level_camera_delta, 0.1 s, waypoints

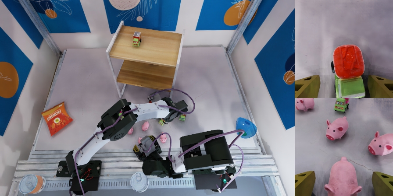R -33 829 219, -54 38 75, 81 -3 59, 64. L 24 835 417, -36 72 59, 87 4 49, 52. Camera 850, -1 87 50, 100 1 0

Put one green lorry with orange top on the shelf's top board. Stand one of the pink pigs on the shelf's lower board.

R496505502498498501501 L500498512502500497501
